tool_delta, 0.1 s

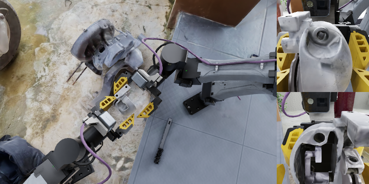R -31 525 95, -71 -1 -70, -70 -1 71, 91. L -47 525 80, 71 5 70, 71 0 -71, 64. Camera 976, 0 97 24, 100 0 0

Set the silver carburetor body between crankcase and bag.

R492499500500499502502 L505501498499502500459
